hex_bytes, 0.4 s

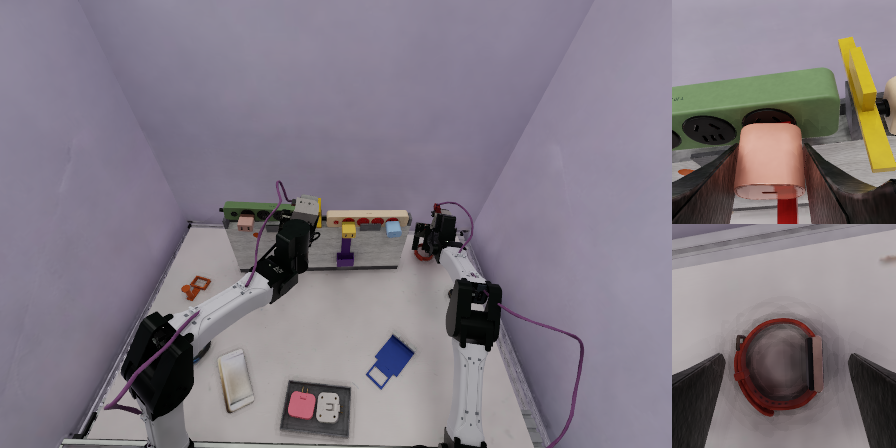R 372 825 693, 14 61 78, 98 1 -18, 86. L -98 587 566, -7 10 99, 97 24 4, 43. Camera 880, 2 72 69, 100 -3 0

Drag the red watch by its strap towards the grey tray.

80080080080080080001679182D8307FD7EA814FFF
